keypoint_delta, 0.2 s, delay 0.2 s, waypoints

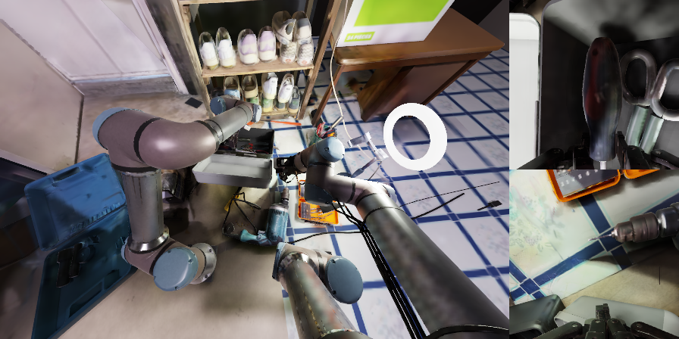R 106 617 315, -35 91 24, -47 5 -88, 0. L -144 712 525, -6 88 -47, 10 47 87, 31. Camera 770, -2 88 47, 100 3 0

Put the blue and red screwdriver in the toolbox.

R500499501502501502498501494 L500510500501504507499496492
